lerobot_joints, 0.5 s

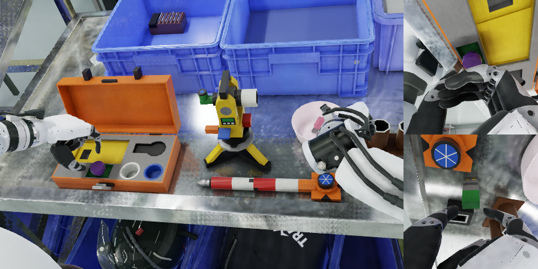R joints -79 -48 79 -103 38 35 71, 521 -283 70, 4 -36 -93, 100 9 1, 30, tips 14 99 191, 12 159 201, -3 112 149, -21 118 147, -39 122 154. L joints -66 51 -55 -85 -11 -1 -56, 532 249 80, -20 -43 -88, 91 -42 -1, 40, tips 74 104 182, 67 169 187, 66 116 142, 83 113 134, 100 129 128. Camera 3 -176 721, 66 21 -72, 10 -98 -19
{"right_j1.pos": -78.7, "right_j2.pos": -48.0, "right_j3.pos": 78.6, "right_j4.pos": -102.7, "right_j5.pos": 37.9, "right_j6.pos": 35.0, "right_j7.pos": 70.8, "right_grip.pos": 30, "right_thumb_x.pos": 13.9, "right_thumb_y.pos": 99.5, "right_thumb_z.pos": 190.8, "right_index_x.pos": 12.2, "right_index_y.pos": 158.5, "right_index_z.pos": 200.6, "right_middle_x.pos": -3.2, "right_middle_y.pos": 112.5, "right_middle_z.pos": 148.6, "right_ring_x.pos": -20.8, "right_ring_y.pos": 117.6, "right_ring_z.pos": 146.8, "right_little_x.pos": -39.5, "right_little_y.pos": 122.3, "right_little_z.pos": 153.6, "left_j1.pos": -66.1, "left_j2.pos": 50.6, "left_j3.pos": -55.2, "left_j4.pos": -84.9, "left_j5.pos": -10.9, "left_j6.pos": -0.8, "left_j7.pos": -55.8, "left_grip.pos": 42, "left_thumb_x.pos": 73.9, "left_thumb_y.pos": 104.1, "left_thumb_z.pos": 181.5, "left_index_x.pos": 66.5, "left_index_y.pos": 168.9, "left_index_z.pos": 186.8, "left_middle_x.pos": 65.7, "left_middle_y.pos": 116.3, "left_middle_z.pos": 142.4, "left_ring_x.pos": 82.9, "left_ring_y.pos": 113.2, "left_ring_z.pos": 133.9, "left_little_x.pos": 99.6, "left_little_y.pos": 129.2, "left_little_z.pos": 127.5}

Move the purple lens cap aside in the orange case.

{"right_j1.pos": -78.8, "right_j2.pos": -47.9, "right_j3.pos": 78.6, "right_j4.pos": -102.6, "right_j5.pos": 37.7, "right_j6.pos": 34.8, "right_j7.pos": 70.8, "right_grip.pos": 37, "right_thumb_x.pos": 13.8, "right_thumb_y.pos": 100.3, "right_thumb_z.pos": 190.7, "right_index_x.pos": 12.1, "right_index_y.pos": 157.6, "right_index_z.pos": 200.4, "right_middle_x.pos": -3.2, "right_middle_y.pos": 112.5, "right_middle_z.pos": 148.6, "right_ring_x.pos": -20.8, "right_ring_y.pos": 117.6, "right_ring_z.pos": 146.8, "right_little_x.pos": -39.5, "right_little_y.pos": 122.3, "right_little_z.pos": 153.6, "left_j1.pos": -63.9, "left_j2.pos": 50.7, "left_j3.pos": -55.8, "left_j4.pos": -86.1, "left_j5.pos": -11.7, "left_j6.pos": -0.1, "left_j7.pos": -53.3, "left_grip.pos": 49, "left_thumb_x.pos": 73.9, "left_thumb_y.pos": 104.6, "left_thumb_z.pos": 181.4, "left_index_x.pos": 66.6, "left_index_y.pos": 168.4, "left_index_z.pos": 186.8, "left_middle_x.pos": 65.7, "left_middle_y.pos": 116.3, "left_middle_z.pos": 142.4, "left_ring_x.pos": 82.9, "left_ring_y.pos": 113.2, "left_ring_z.pos": 133.9, "left_little_x.pos": 99.6, "left_little_y.pos": 129.2, "left_little_z.pos": 127.5}
